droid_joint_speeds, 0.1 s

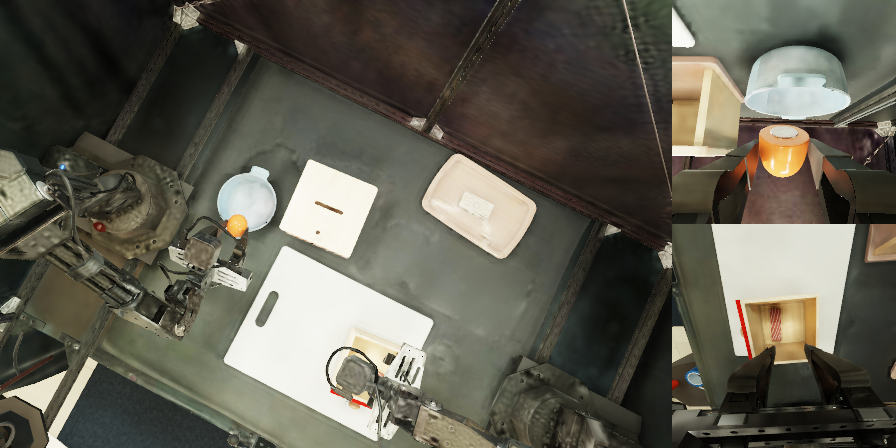R joints 10 -6 31 -1 51 9, -58 -126 126, -2 23 -97, 100 4 -1, 43. L joints -29 3 46 -134 -84 32, 55 246 106, 84 5 -54, -7 100 -2, 39. Camera 76 38 982, 9 4 -100, 46 -89 0

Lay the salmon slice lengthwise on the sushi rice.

[-0.06, -0.01, 0.01, 0.03, -0.01, -0.06, 0.28, 0.01, 0.00, 0.01, 0.01, 0.01, 0.00, 1.00]
